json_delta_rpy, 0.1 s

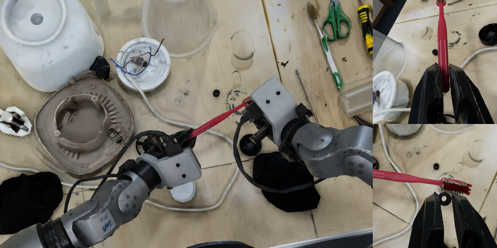R 289 -113 127, 56 35 -75, 53 -85 0, 12. L 267 3 98, 55 -71 -44, -81 -34 -48, 10. Camera 113 30 964, 20 -3 -98, -14 -99 0

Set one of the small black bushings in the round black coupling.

{"right": {"position": {"x": -1.9, "y": -1.1, "z": 0.7}, "rotation": {"roll": -0.2, "pitch": -0.1, "yaw": 0.3}, "grip": 0.10}, "left": {"position": {"x": -2.8, "y": -1.2, "z": -1.3}, "rotation": {"roll": -0.2, "pitch": 0.8, "yaw": -0.7}, "grip": 0.00}}
